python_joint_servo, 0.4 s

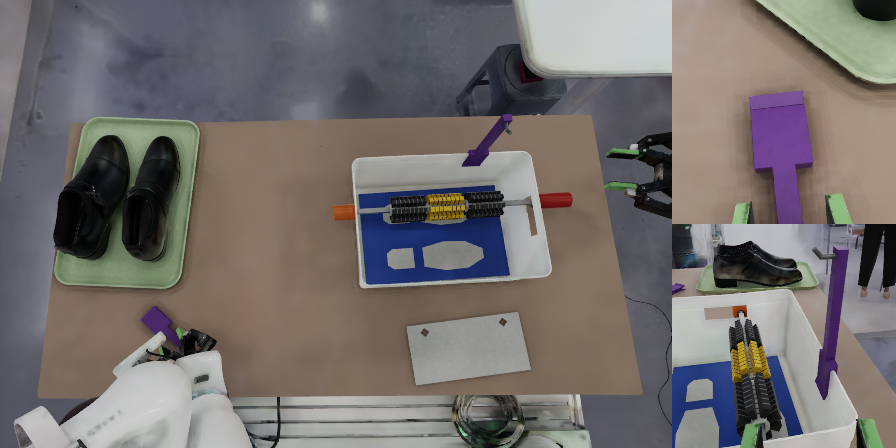R joints -58 18 27 -115 62 86 -136, 538 -458 224, 18 97 -19, 98 -17 8, 50. L joints -54 -26 4 -173 59 120 -141, 268 310 37, 47 51 -72, 74 -67 0, 36. Camera 305 3 847, 23 -1 -97, -2 -100 0
right.servo_j([-1.020, 0.313, 0.470, -1.999, 1.090, 1.493, -2.379])
right.gripper.move(0.050)
left.servo_j([-0.945, -0.460, 0.074, -3.024, 1.029, 2.103, -2.461])
left.gripper.move(0.036)

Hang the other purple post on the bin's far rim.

left.servo_j([-0.923, -0.403, 0.085, -3.024, 1.084, 2.147, -2.509])
